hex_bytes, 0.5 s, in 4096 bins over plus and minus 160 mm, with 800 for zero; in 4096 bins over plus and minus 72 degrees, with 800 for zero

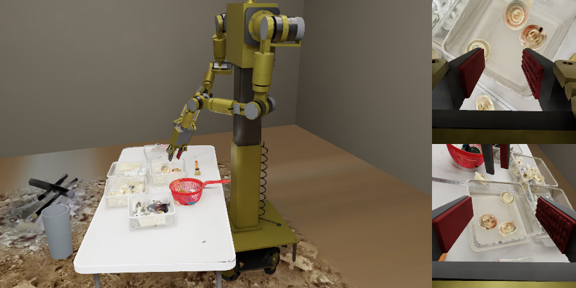R -192 674 1989, -28 55 -78, -94 -34 10, 67. L -216 738 1819, -32 89 33, 78 4 63, 41. Base. Camera 884, 0 34 94, 100 0 0

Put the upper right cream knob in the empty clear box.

8008008008008008002AA80080080080080080082B8008007AF
